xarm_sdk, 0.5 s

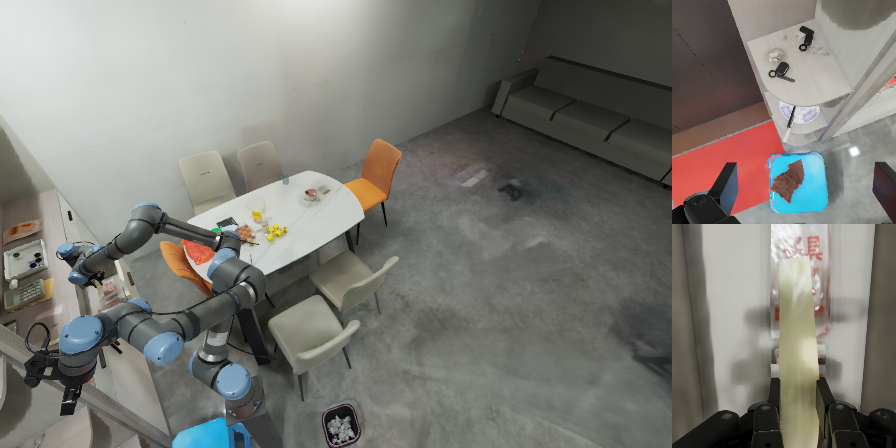R 750 -560 -49, 0 0 -100, -94 -34 0, 25. L 362 343 521, 50 1 -87, -2 -100 -2, 88. Camera -242 836 1470, -21 -68 -70, -96 29 0
right.set_servo_cartesian([750.3, -560.3, -49.4, -179.8, 0.0, -70.0])
right.set_gripper_position(247)
left.set_servo_cartesian([362.2, 343.2, 521.4, -178.6, -29.7, -1.7])
left.set_gripper_position(850)

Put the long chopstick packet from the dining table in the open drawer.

right.set_servo_cartesian([749.1, -560.0, -145.9, -180.0, 0.1, -69.9])
right.set_gripper_position(46)
left.set_servo_cartesian([362.1, 343.3, 521.4, -178.6, -29.7, -1.7])
